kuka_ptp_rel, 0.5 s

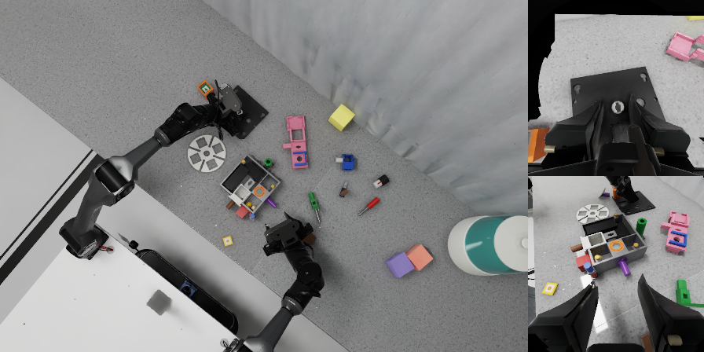R joints -1 99 -70 55 59 -90, 386 -144 86, 32 70 -64, 91 -41 0, 53. L joints -9 131 -113 -13 38 15, 584 159 26, 62 -22 -75, -34 -94 0, 36. Camera 274 -165 1503, 13 9 -99, 61 -79 1

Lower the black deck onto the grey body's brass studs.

R: GRIP(52.7)
L: PTP_REL {A1 -0.04, A2 0.35, A3 0.04, A4 -0.06, A5 -0.41, A6 0.06}
L: GRIP(36.3)
